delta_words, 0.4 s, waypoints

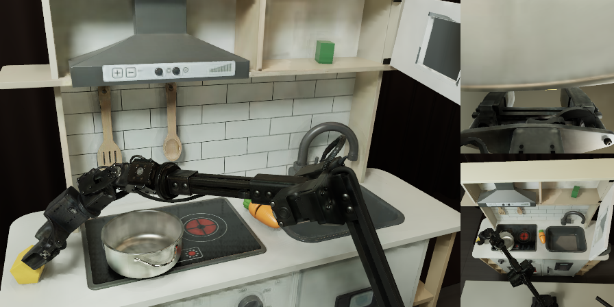R -256 354 492, -75 65 -10, 13 -1 -99, 49. Camera 460, 1 38 92, 100 -3 0

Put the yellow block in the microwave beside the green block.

R left 17 down 20 near 5 tipnear 1 tipright 1 open 1
